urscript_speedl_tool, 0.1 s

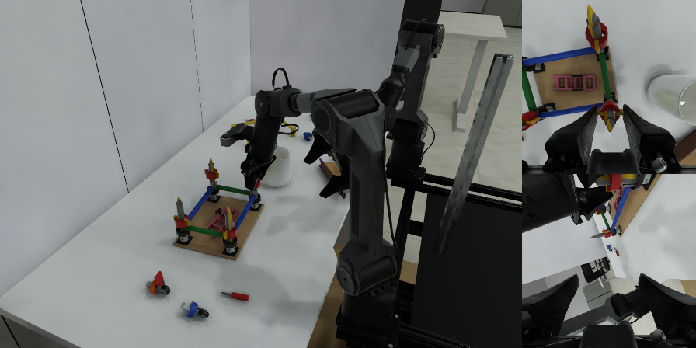R 129 489 742, -70 37 -61, 41 91 8, 99. L -16 548 818, -19 98 10, 46 0 89, 42. Camera 643, 0 55 84, 100 0 0

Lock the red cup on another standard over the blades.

speedl(in_tool([0.000, 0.000, 0.000, 0.00, 0.00, 0.00]), a=5) # right
rq_move(0) # right
speedl(in_tool([0.000, 0.000, 0.000, 0.00, 0.00, 0.00]), a=5) # left
rq_move(162) # left
